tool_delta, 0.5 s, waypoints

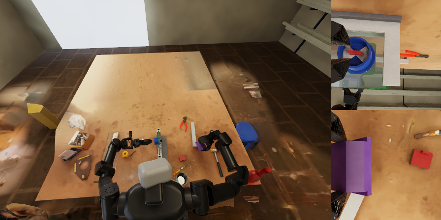R 339 1177 501, -23 97 2, -38 -11 92, 78. L -151 1185 551, 92 29 25, 28 -96 7, 20. Camera 1307, 0 78 63, 100 1 0

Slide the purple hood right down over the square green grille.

R673608502494547518489 L499499501500500500499
